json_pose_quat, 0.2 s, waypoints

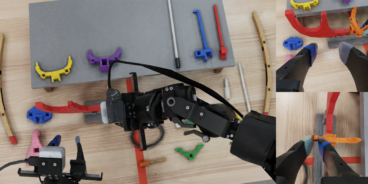R 278 52 92, 11 65 -75, 99 1 15, 10. L 232 153 129, 89 -16 -43, -18 -98 0, 34. Camera 130 14 824, 26 -3 -97, -12 -99 0
{"right": {"position": [0.278, 0.052, 0.092], "rotation": [0.196, -0.637, -0.684, -0.295], "gripper": 0.010}, "left": {"position": [0.232, 0.153, 0.129], "rotation": [0.048, 0.843, -0.075, 0.531], "gripper": 0.034}}

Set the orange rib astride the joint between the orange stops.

{"right": {"rotation": [0.197, -0.638, -0.684, -0.295], "gripper": 0.000}}
